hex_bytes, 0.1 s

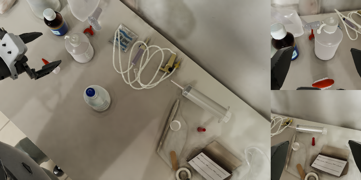R 140 570 -113, 32 30 90, 93 6 -35, 82. L -223 633 210, 73 44 52, 58 0 -81, 82. Camera 746, -1 99 17, 100 1 0

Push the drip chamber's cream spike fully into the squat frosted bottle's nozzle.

8008008008008008000007F080D7FF80E7EC80D000
